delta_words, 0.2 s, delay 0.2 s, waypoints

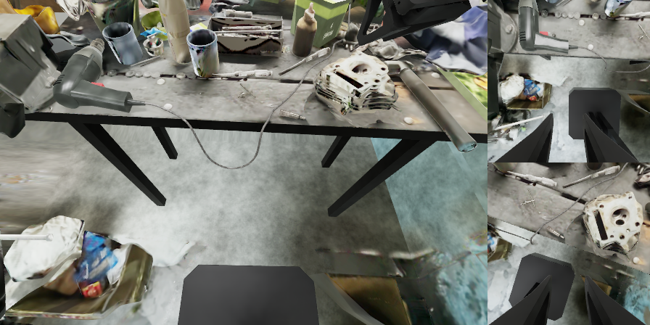R 176 164 291, -12 91 40, 96 0 27, 34. L -271 94 234, 0 94 35, 100 1 -1, 31. Base. Camera 394, 0 87 50, 100 0 0

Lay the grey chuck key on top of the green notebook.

R near 1 tipaway 0 close 1 L right 1 up 1 near 1 tipaway 0 close 1 B519502500
